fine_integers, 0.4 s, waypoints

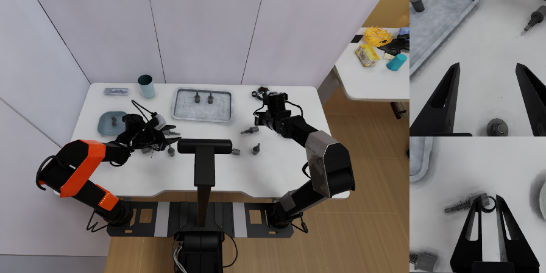R 355 -261 139, 68 1 -73, 2 -100 1, 14. L 274 95 130, 43 -81 -40, -88 -47 0, 53. Camera -163 -8 873, 49 -1 -87, 1 -100 2
35450,-26064,13903,-29202,-368,-11501,1419,27361,9494,12993,19186,-11573,12552,5311

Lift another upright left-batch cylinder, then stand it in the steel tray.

34737,-36643,9406,-29676,4126,-12332,0,22723,15744,10875,20446,-12938,10584,5984
